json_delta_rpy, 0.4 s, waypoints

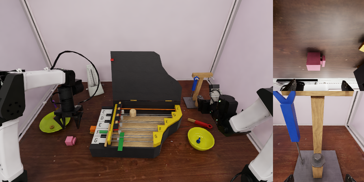R 418 -385 102, 97 -1 -25, -1 -100 1, 70. L 273 299 76, -40 -3 -91, -1 -100 3, 65. Camera -163 -8 630, 78 -1 -62, -2 -100 -1

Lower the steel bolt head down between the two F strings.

{"right": {"position": {"x": 5.9, "y": 2.7, "z": -0.2}, "rotation": {"roll": 0.9, "pitch": 0.2, "yaw": 0.2}}, "left": {"position": {"x": 11.7, "y": -26.7, "z": 49.0}, "rotation": {"roll": -5.1, "pitch": -16.7, "yaw": -8.4}, "grip": 0.68}}
